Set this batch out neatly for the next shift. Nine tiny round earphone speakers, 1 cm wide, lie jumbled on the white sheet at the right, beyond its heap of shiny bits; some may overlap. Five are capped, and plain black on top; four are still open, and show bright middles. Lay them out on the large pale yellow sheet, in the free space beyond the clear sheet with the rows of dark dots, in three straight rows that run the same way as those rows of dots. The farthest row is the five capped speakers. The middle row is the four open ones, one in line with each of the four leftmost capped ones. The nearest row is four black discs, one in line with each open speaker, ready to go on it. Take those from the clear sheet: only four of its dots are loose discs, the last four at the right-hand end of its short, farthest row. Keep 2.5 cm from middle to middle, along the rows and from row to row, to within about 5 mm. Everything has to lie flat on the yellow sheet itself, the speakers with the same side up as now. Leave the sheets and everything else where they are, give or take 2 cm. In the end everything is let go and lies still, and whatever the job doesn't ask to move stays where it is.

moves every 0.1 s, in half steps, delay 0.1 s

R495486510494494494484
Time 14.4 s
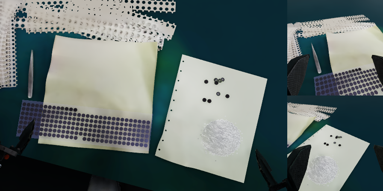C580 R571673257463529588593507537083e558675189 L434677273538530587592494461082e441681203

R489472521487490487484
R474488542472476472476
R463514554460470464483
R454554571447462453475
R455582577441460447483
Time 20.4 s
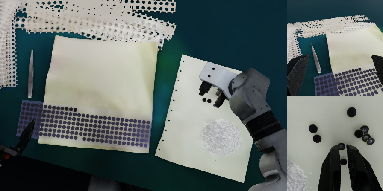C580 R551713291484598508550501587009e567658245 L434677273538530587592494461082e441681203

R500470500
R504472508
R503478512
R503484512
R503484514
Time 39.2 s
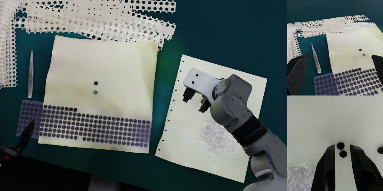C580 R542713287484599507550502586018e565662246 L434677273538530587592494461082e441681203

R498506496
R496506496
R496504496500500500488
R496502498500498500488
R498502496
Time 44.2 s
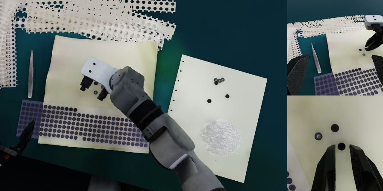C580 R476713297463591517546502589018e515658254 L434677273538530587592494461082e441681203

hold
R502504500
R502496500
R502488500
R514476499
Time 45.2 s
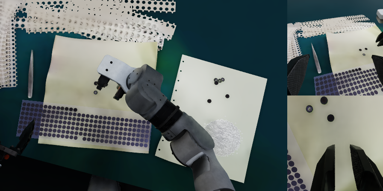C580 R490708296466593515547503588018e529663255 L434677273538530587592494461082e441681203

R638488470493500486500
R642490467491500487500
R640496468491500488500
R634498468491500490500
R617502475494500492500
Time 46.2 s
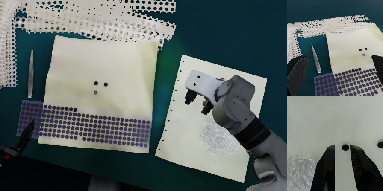C580 R543710285484599506548503588018e566661245 L434677273538530587592494461082e441681203

R512508507504506502500
R508502508
R508496508
R508496508
R506496506
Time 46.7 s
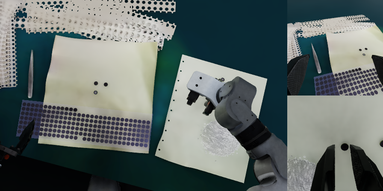C580 R544712285484599506549502587018e566662244 L434677273538530587592494461082e441681203

R506496506
R506496504
R506498502
R504500502
R504500500
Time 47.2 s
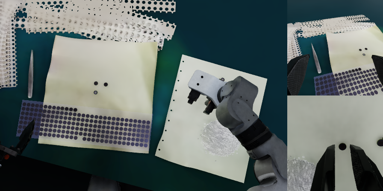C580 R544712286483598507550502587018e566662243 L434677273538530587592494461082e441681203

hold
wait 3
R500502500
R500506500
R500508500
R498510500
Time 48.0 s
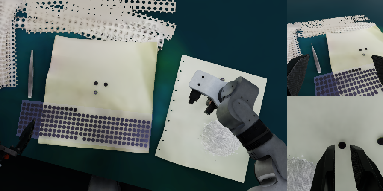C580 R545712286484598507551502586018e567663243 L434677273538530587592494461082e441681203

R496508500
R498506502
hold
hold
R498502500500498500488
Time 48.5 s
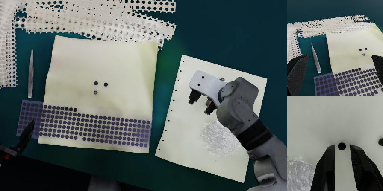C580 R545713286484598507551502586018e566663243 L434677273538530587592494461082e441681203

R498502500500498500488
R498502498498498500495
hold
hold
hold
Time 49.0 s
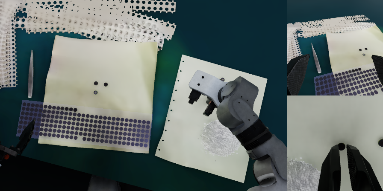C580 R545713286483598507550502586009e566663243 L434677273538530587592494461082e441681203

R500496500
R500488500
R500480500
R500472502
R502476504
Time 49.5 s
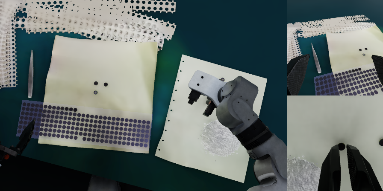C580 R544712285484598506550503587009e566662243 L434677273538530587592494461082e441681203

R500486502
R502492502
R502494504
R502494504
R502494504
R500494502
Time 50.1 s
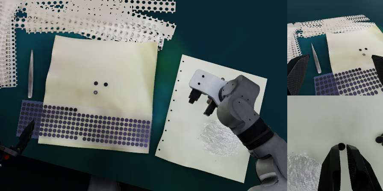C580 R545710285484599506550503587009e567661244 L434677273538530587592494461082e441681203

R500496502
hold
hold
hold
R480488505
R462480506502500502500
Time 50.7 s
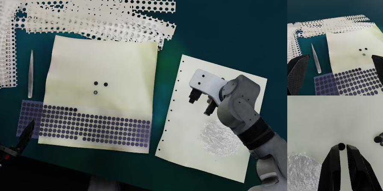C580 R544709286484598507550502587009e566661245 L434677273538530587592494461082e441681203

R422482511502498504500
R395490512502498506500
R365498520504498508500
R359506522504500506500
R351510525504500506500
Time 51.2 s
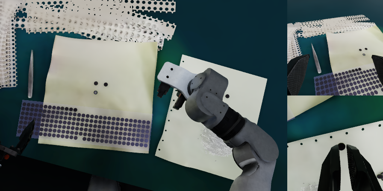C580 R520705290476597509547503588009e553662252 L434677273538530587592494461082e441681203

R355512529506500504500
R367516528506502504500
R384520529506502504500
R417528523506502502500
R443536517504500502500
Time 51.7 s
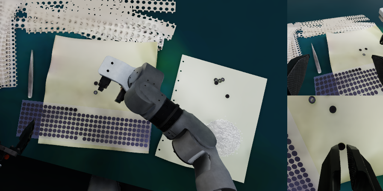C580 R487707295469594512546503589009e526662256 L434677273538530587592494461082e441681203

R475532512
R488526503
R494516500
R492506496
R492502494
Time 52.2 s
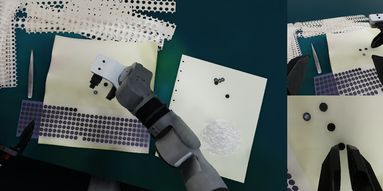C580 R484713297469594514547503588009e518659255 L434677273538530587592494461082e441681203

R490498497
R492500494
R492500494
R494500496
R496502496
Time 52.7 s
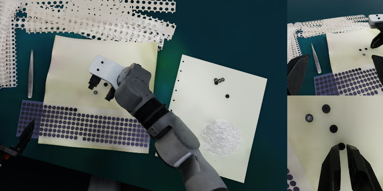C580 R483712297469594514546502589009e518659255 L434677273538530587592494461082e441681203

hold
hold
hold
R500500500500500500510
R500500500500500500510
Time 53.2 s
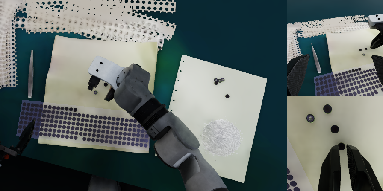C580 R483713297469594514545502589011e518659255 L434677273538530587592494461082e441681203

R500500500500500500506
hold
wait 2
R502494500
R500486500
R516478497
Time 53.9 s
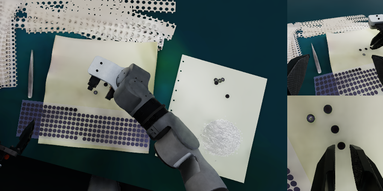C580 R482712296469594514545502589018e519659255 L434677273538530587592494461082e441681203

R538476498500502496500
R574474498500502494500
R598476492500502492500
R629482486497502490500
R635484480498500492500
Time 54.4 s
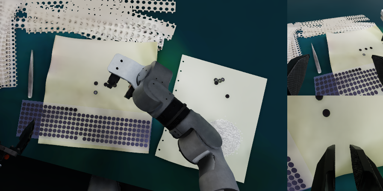C580 R498708296472595512548503588018e532663256 L434677273538530587592494461082e441681203

R651486479496500492500
R653488477494500494500
R651492479496500494500
R645494483496500496500
R630496490498500498500
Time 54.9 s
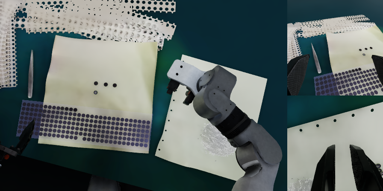C580 R535708291482598508549502587018e559662250 L434677273538530587592494461082e441681203

R620498495500502498500
R588508499
R566512502502504500500
R534514506
R522512507
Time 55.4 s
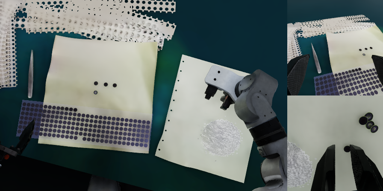C580 R554711288484599506548503588018e569660243 L434677273538530587592494461082e441681203

R512504505
R510500503e504492500
R510496505
R510496503
R508494506
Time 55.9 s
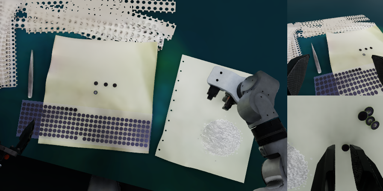C580 R555712288484598506549503587018e569660242 L434677273538530587592494461082e441681203

R510492505
R508494506
R506496504
R504498502
hold
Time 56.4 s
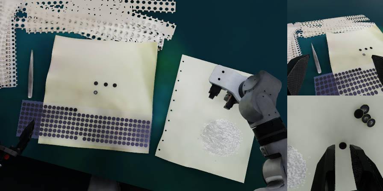C580 R556712289484598507550502587018e569659242 L434677273538530587592494461082e441681203

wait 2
R500502500
R500506500
R500510500
R496510500
R496510498
R496508498
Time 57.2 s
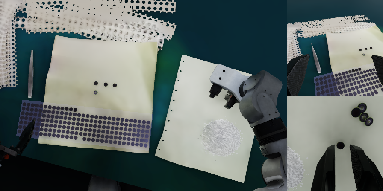C580 R557712289484598508551501586018e569660242 L434677273538530587592494461082e441681203

R496506498
R496506496
R496504496500498500488
R496504498500498500488
R496502498
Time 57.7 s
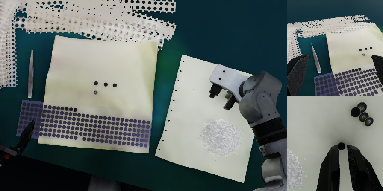C580 R557713289485598508551501586010e569660242 L434677273538530587592494461082e441681203

hold
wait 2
R498496498
R498490498
R498480498
R504472502
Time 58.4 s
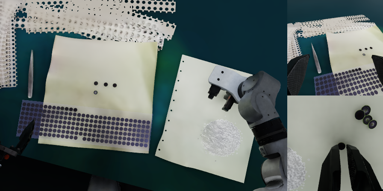C580 R556713289483598507550502587009e569660242 L434677273538530587592494461082e441681203

R506476506
R504486506
R502492504
R504494504
R504494504
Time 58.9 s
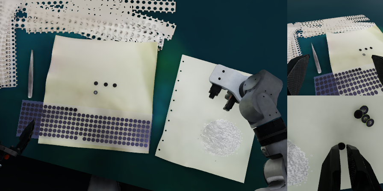C580 R556710288484598507550502587009e570659242 L434677273538530587592494461082e441681203

R504494506
R502494504
R502496502
hold
hold
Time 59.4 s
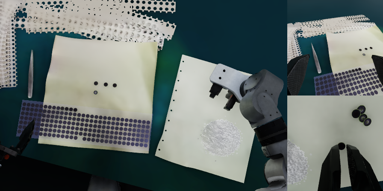C580 R556709289484598508550501586009e570658242 L434677273538530587592494461082e441681203

hold
R480490503
R460480504500498502500
R414480507502496506500
R380488509502496508500
R349496513504496508500
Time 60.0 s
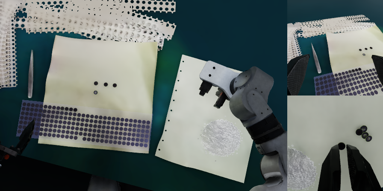C580 R546706290480598508549503587009e566659246 L434677273538530587592494461082e441681203

R341500516506500506500
R335506516506500506500
R339508520506502506500
R357514521506502504500
R371518520506502504500
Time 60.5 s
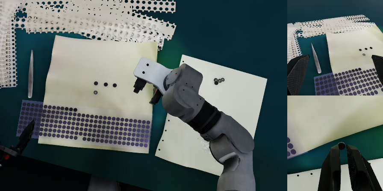C580 R506706293471595510545504589009e543663255 L434677273538530587592494461082e441681203

R407524520506502502500
R437530516506500500500
R473528512506500498500
R488522507
R494510506
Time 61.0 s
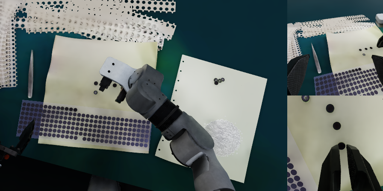C580 R489712295469594512547504588009e526663255 L434677273538530587592494461082e441681203

R494506500
R494502498
R494500498
R492500498
R492500496
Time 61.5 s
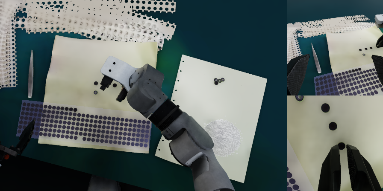C580 R489713296469594513547503588009e525663255 L434677273538530587592494461082e441681203

R494500496
hold
hold
hold
R500500500500500500510
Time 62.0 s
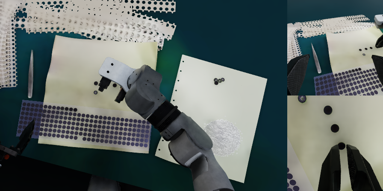C580 R489713296469594514545502589009e525663255 L434677273538530587592494461082e441681203

R500500500500500500510
R500500500500500500507
hold
hold
hold
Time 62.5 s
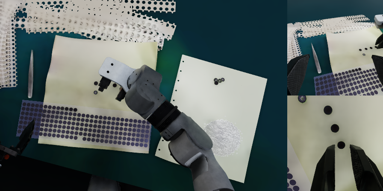C580 R489713296470594514545502589018e525663255 L434677273538530587592494461082e441681203

R500494500
R500486500
R518478501500494498500
R540472506500486496500
R581472509501470490500
R603476506499458486500
